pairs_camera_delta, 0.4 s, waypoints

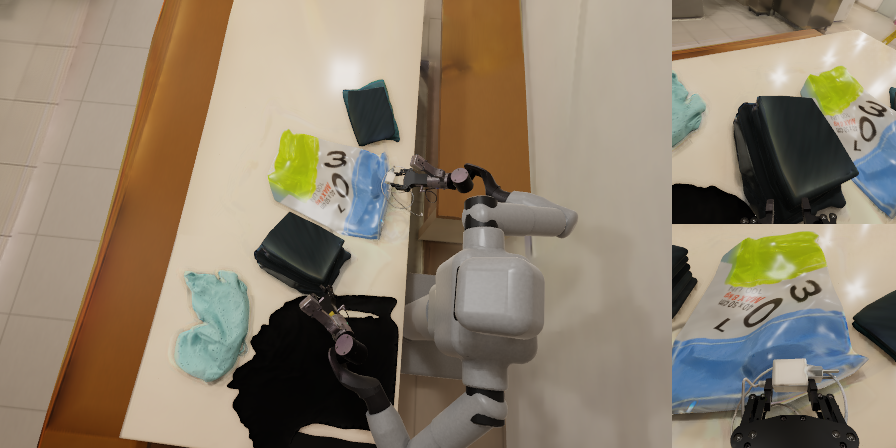R 232 -170 1456, -80 -9 59, 31 -91 28, 40. L -55 227 1246, -39 -47 79, 71 -70 -7, 32. Camera 1460, 0 -29 -96

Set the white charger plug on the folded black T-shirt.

R: position x=-32 y=-123 z=+33 rotation rx=+0.4 ry=+6.4 rz=+21.6 grip=-40 | L: position x=+0 y=+0 z=+0 grip=-1
